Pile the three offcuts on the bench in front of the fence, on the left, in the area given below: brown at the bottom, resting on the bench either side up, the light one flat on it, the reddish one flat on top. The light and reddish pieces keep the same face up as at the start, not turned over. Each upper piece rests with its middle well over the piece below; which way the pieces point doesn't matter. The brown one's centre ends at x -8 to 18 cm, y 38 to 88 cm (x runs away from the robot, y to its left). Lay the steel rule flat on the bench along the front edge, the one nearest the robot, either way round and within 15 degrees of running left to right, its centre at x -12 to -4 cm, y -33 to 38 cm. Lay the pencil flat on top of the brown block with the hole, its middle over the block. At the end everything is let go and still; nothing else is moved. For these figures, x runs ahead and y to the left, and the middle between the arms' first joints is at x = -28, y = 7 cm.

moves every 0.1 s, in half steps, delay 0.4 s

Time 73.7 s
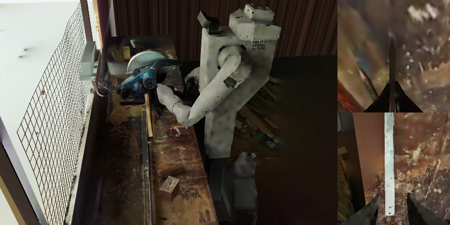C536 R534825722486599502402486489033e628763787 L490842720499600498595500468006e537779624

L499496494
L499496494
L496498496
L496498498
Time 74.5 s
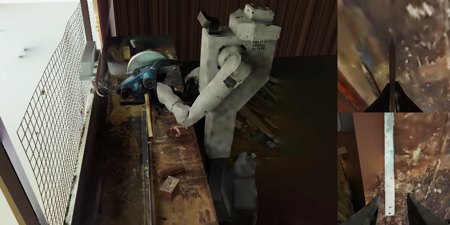C536 R534825722486599502402486489033e628763787 L489840719499600497595500469006e536778623

L502488478
L505478456
L503474434498502502500
L500476422
L500478422
L504480424
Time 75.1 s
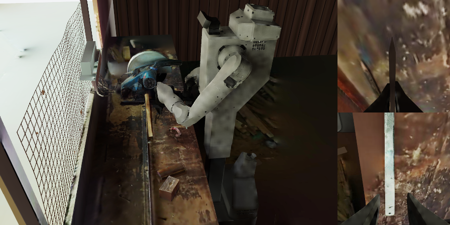C536 R534825722486599502402486489033e628763787 L490837717500600498595500468006e535778618

L504484424500502500500
L504486422
L505490420
L507492420500502500500
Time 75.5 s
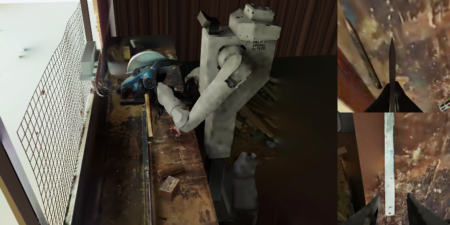C536 R534825722486599502402486489033e628763787 L491832702499600497595500468006e534777604

L507496420
L508498420498504500500
L508498420
L510498423
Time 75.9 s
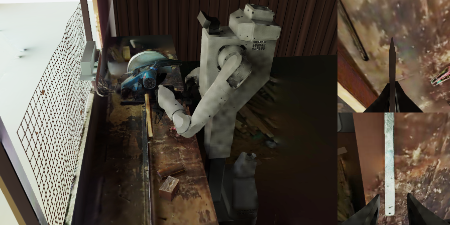C536 R534825722486599502402486489033e628763787 L492829688498600497594501467006e536776590

L510500423
L512500421500502500500
L512500421
L512500421e522474428
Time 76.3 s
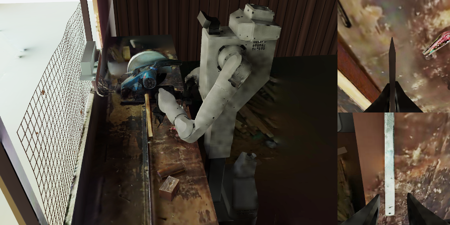C536 R534825722486599502402486489033e628763787 L492828673498600497594501466006e539774577

L510500423500502498500e520470430
L508496420498504500500
L503494420
L507494420
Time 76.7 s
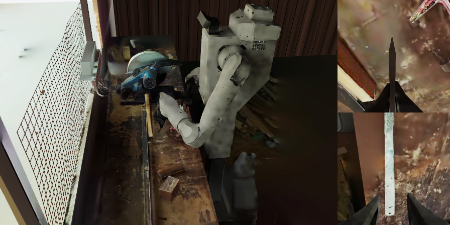C536 R534825722486599502402486489033e628763787 L494827659498600498594501465006e545771564

L508496420500502498500
L514500421
L514502423
L514500423498502500500e532462443
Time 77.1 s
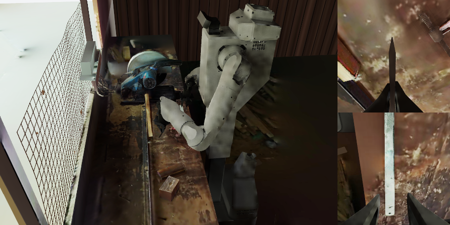C536 R534825722486599502402486489033e628763787 L495825644497600497593502464006e550765552

L512498423e532458443
L513496419498504500500
L505494420
L508496420
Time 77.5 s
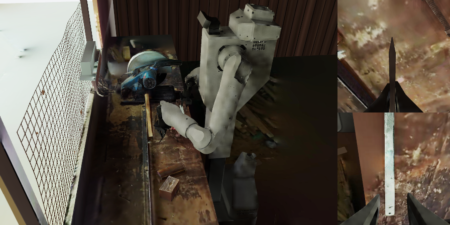C536 R534825722486599502402486489033e628763787 L497825630498600498593501463006e557760541

L514500423500502498500
L516500421
L512498421
L512498421
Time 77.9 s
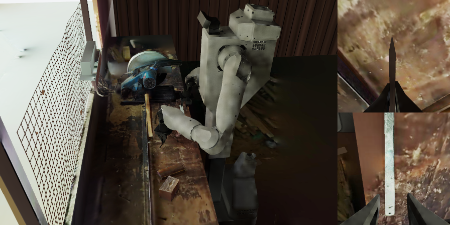C536 R534825722486599502402486489033e628763787 L498823615497600497592502461006e564752531

L512498423498502498500
L514498423
L510496423500502500500
L512496421
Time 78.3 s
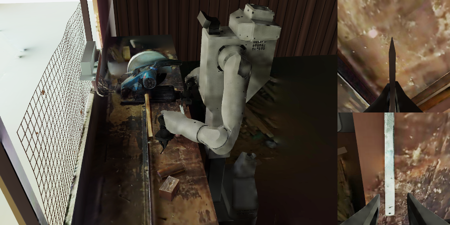C536 R534825722486599502402486489033e628763787 L499822600497600497592502461006e571745523

L515498419498502498500
L512498421
L510498423500502500500
L510498421
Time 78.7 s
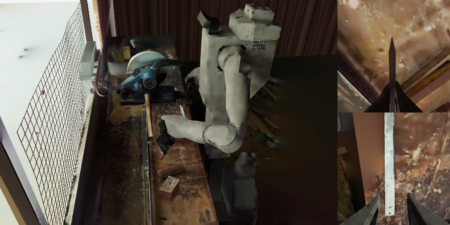C536 R534825722486599502402486489033e628763787 L501821586497600498591502459006e579736517

L515498419
L513498419498502498500
L510496421
L510496421
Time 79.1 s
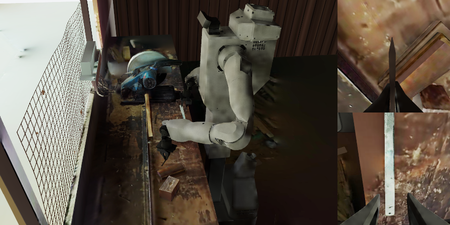C536 R534825722486599502402486489033e628763787 L503820572497600498590502457006e585728513

L512496421
L512496421500502498500
L512496429
L509498439
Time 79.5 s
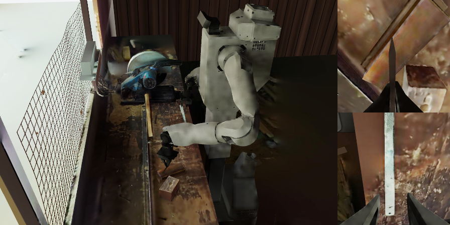C536 R534825722486599502402486489033e628763787 L504819557497600497590501456006e591720509

L507500452
L507502473
L506500479
L506500479
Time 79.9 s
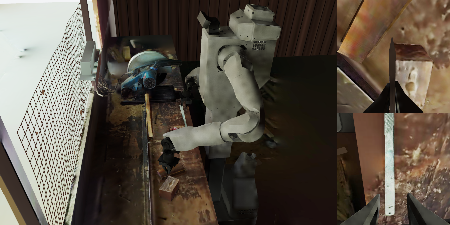C536 R534825722486599502402486489033e628763787 L505817543498600497590501455006e595714508

L504500478
L504502478500502500500
L504502482
L506502485
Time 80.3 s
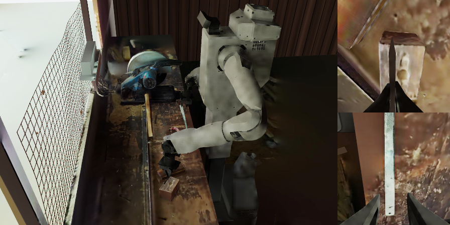C536 R534825722486599502402486489033e628763787 L506817539498600498589501455006e597711507

L506502483
L506502483
L505502490
L504502496
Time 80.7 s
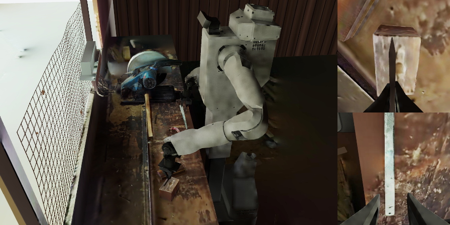C536 R534825722486599502402486489033e628763787 L506817535497600498589501455006e598710507

L502504500
L502504502
L504504502
L502502502
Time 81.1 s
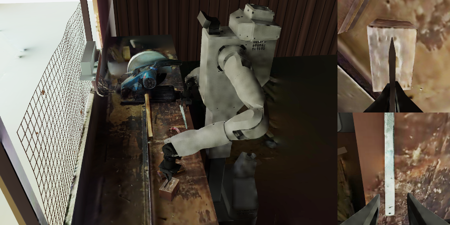C536 R534825722486599502402486489033e628763787 L507817533497600497589501455006e598709507

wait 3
L504516504
L505530511
L507536509
L503536510
L499526506
L498520500
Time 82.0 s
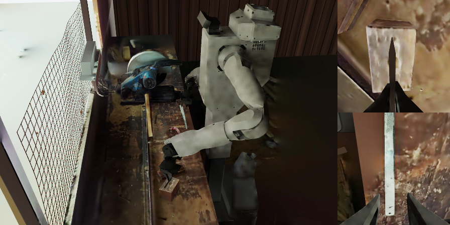C536 R534825722486599502402486489033e628763787 L507818532497600498589501455006e598710507

L498510500498500500514
L500506500498500500514
L498502502500500500509
hold
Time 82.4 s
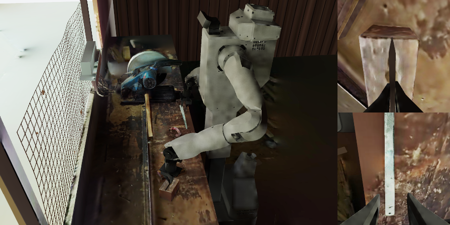C536 R534825722486599502402486489033e628763787 L508824534498600498589501455006e597712507

hold
hold
L500484502500500500507
L500466500500500500507
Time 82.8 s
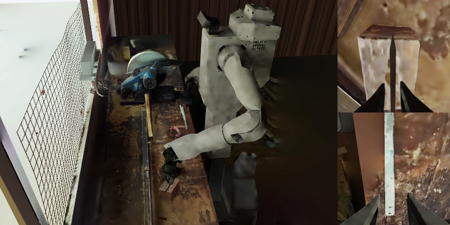C536 R534825722486599502402486489033e628763787 L508825534498600498589501455019e597712507

L500442498498500502515
L497422492498498502512
L495418489498498502515
L497426492498500502510
L500458496500500502506
L502482496
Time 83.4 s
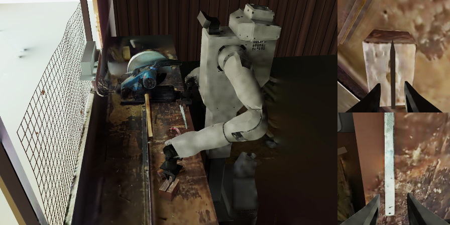C536 R534825722486599502402486489033e628763787 L508817536499600498589500454035e598709507

L502496496
hold
hold
hold
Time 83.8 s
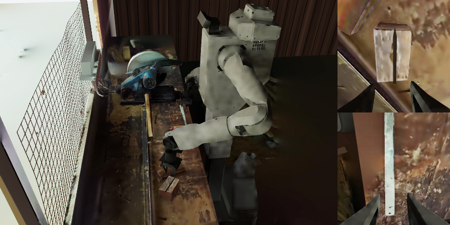C536 R534825722486599502402486489033e628763787 L508807535497600497589501455044e601704506

hold
hold
hold
hold
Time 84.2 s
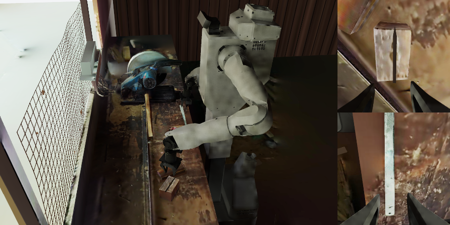C536 R534825722486599502402486489033e628763787 L508807535497600498589501455044e601704506

hold
hold
hold
hold
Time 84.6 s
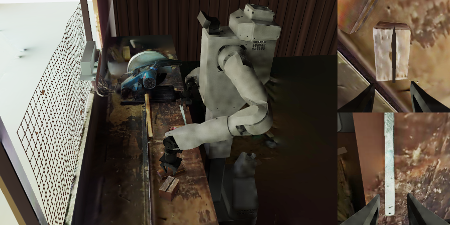C536 R534825722486599502402486489033e628763787 L508807535497600498589501455044e601704506

hold
hold
hold
hold
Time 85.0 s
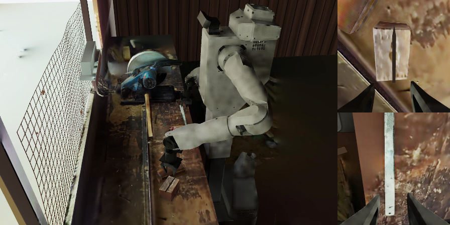C536 R534825722486599502402486489033e628763787 L508807535497600498589501455044e601704506

done
